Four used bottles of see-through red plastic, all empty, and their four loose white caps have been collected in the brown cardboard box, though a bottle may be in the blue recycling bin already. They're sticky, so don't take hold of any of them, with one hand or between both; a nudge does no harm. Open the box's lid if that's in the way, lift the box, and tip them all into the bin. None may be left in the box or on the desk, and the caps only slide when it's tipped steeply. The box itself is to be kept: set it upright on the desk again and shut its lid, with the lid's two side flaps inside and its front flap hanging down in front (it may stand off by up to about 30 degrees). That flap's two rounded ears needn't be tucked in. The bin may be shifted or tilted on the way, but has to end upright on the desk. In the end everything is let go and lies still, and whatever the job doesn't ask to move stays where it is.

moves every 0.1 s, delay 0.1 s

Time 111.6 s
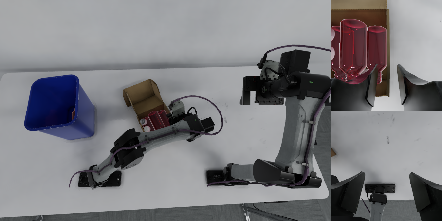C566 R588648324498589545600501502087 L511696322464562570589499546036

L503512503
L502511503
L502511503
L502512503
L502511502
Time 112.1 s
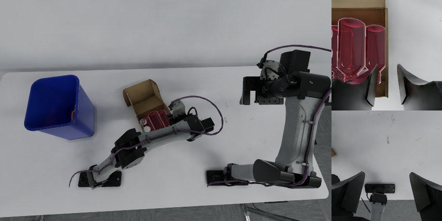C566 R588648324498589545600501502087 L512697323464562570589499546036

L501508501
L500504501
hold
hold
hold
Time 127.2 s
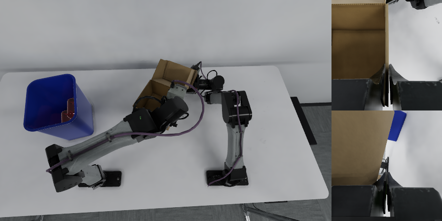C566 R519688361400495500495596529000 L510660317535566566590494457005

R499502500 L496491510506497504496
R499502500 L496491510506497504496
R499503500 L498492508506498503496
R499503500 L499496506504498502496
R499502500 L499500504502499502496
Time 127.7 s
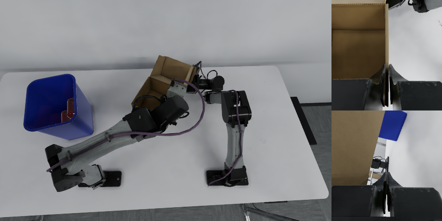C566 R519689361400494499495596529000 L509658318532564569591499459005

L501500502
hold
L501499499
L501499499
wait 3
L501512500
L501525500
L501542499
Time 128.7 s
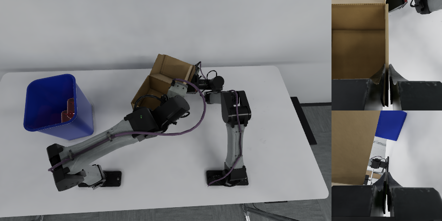C566 R518689361400495499495596529000 L509659319531564570591501459005

L500551498
L500550496501500496496
R499494499504500500500 L499552495500500496496
R499493499504500500500 L499550491500500495496
R500493499504500500500 L501541488501500493496
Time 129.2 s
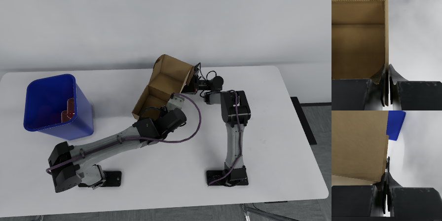C566 R518691361400495500495597525000 L506680317526567569591506460005

R500493499503500500500 L503534486502501491496
R500493499 L503530485502501490496
R498482506 L504523488502501490496
R496471513 L505518490502501490496
R490456517501499500500 L507507494501500491496
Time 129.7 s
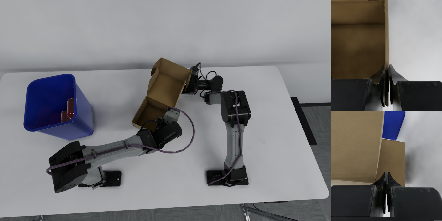C566 R518690362400495499495596527000 L504698313526566571592507460005

R485445520500499499500 L507503493500501492496
R479442511498498499500 L506502491498503494496
R475445502495497498500 L504504490497504496496
R473456490492496497500 L501505493497503497496
R473465483490496497500 L500505493497502497496
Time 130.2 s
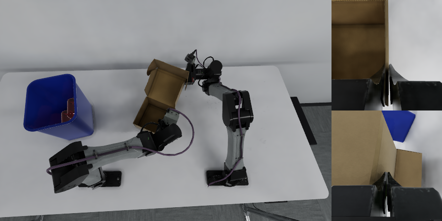C566 R509670363400497491495596528000 L505698313528563572592504461005

R478474481490498497500 L500503494498502497509
R483480482492500497500 L501499496499501497500
R491490490493501497500 L501497498500501497518
R498499497494502498500 L501497499500500498517
R501505502495503498500 L500498500500500499511
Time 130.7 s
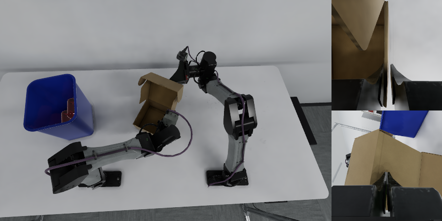C566 R502661356401499487496597523000 L505699312531564570591502459016

R502505503496503499500
R502505503497502499500
R502503502497502499500
R499500496497501499500 L493489487
R495496490497501498500 L486477473
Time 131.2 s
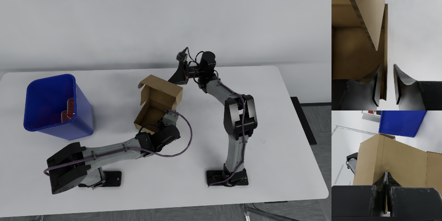C566 R502662356401500488498598519000 L506698311532563570591500458022

R490492480497500497500 L469463461
R485487472498499497500 L450458459500499503500
R480490461499498495500 L428464473500500506507
R477494455498498493500 L413474486500501509507
R475505448498498489500 L407481494500503511508
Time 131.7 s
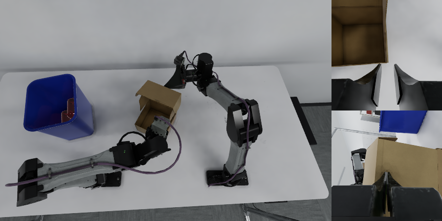C566 R497659345401505488502599516000 L493676297543557570588491453028

R474514444498499486500 L407484495500506513500
R474529444499500481500 L411485492499510514506
R475541445500500477500 L415487488498513515500
R480552455502501473500 L422488486496515514505
R485560463504501471500 L431482483496518512500
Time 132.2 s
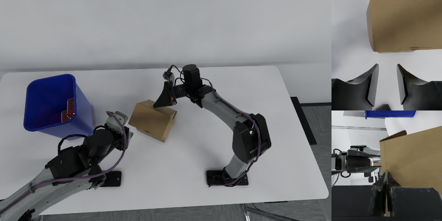C566 R485667322405527486524595517000 L456663298540555574589495455036

R492560476506501472500 L452482480496520509500
R497558485507502473500 L473488476496525506500
R501551493507501477500 L501497476495528503500
R502548497506501479500 L513501481495524500500
R502545500505500482500 L519503486495520499500
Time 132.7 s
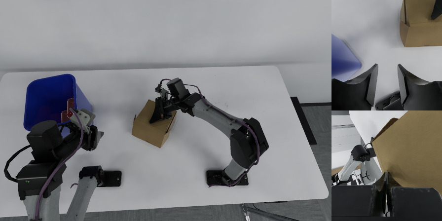C566 R483684313418556491552581526000 L438657295540559571586502450038

R501546502503500484500 L513500490497513499500
R500542503500500490500 L508499494497508499500
R499537503498500496500 L506499495497506499500
R498528502 L504499497497504499500
R498526502 L502500498
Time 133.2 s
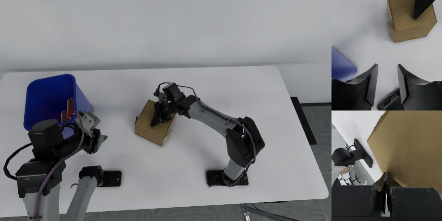C566 R484692313423564493560575529000 L441657293547559565581501441038

R499510501497500498500
R500495501497500497500
R509474502497500497514
R517453503497500498508
R536447504498500500518
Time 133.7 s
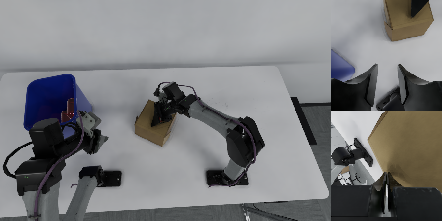C566 R485688313426566492562573528010 L441658292549560563579499439038

R554448505500500502511
R563458502499499502522
R561467498497497503514
R546475494496494504514
R534478492496494505507
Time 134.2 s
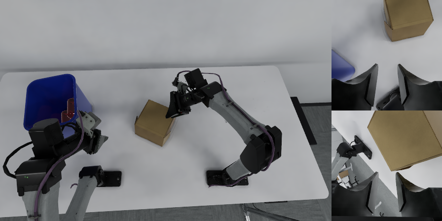C566 R507676319427568498566571526034 L441658292549560563579499439038

R516480491497494506500
R505482492499495506500
R497482494499496507500
R496483497500497507500
R495483499500498507500
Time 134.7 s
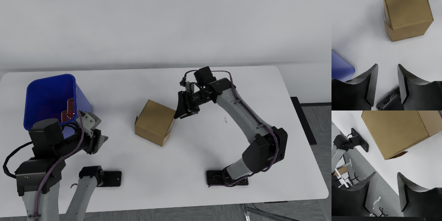C566 R514674317428569494566570527039 L441658292549560563579499439038

R495483500500498507500
R495485500500499506500
R497491499499499505500
R498496499
hold
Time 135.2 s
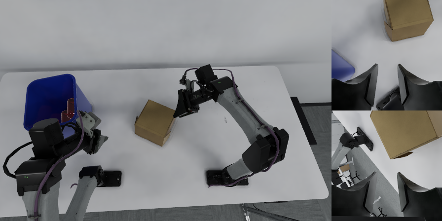C566 R513670317424565492561574528039 L441658292549560563579499439038

hold
hold
hold
R500502501
R500502501
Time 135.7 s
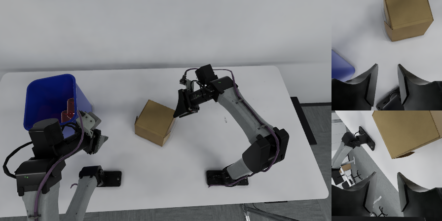C566 R513670317424564492560575528039 L441658292549560563579499439038

R500502501
R500502501
R500502501
R500502501
hold
